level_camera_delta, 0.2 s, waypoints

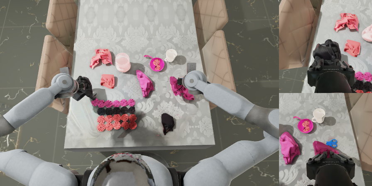R 235 1096 468, 1 92 38, 100 0 -3, 10. L -362 1088 429, -6 95 32, 98 -1 20, 39. Camera 1236, -1 94 34, 100 1 0

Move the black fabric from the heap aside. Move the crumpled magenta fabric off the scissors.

R501503479497500500490 L502503478496497499461
